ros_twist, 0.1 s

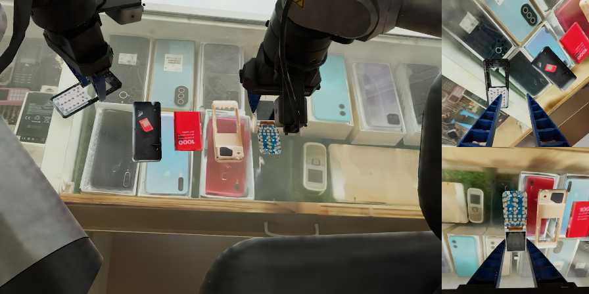R 435 1 34, 0 3 -100, 0 100 3, 36. L 458 289 52, -7 -15 -99, -75 -65 15, 42. Camera -14 188 690, 49 -14 -86, -7 -99 12

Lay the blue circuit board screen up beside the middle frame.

right_twist: {linear: {x: 0.006, y: -0.005, z: -0.021}, angular: {x: -0.13, y: -0.02, z: 0.00}}
right_gripper: {position: 0.025}
left_twist: {linear: {x: 0.013, y: 0.015, z: 0.002}, angular: {x: 0.04, y: -0.02, z: -0.06}}
left_gripper: {position: 0.042}
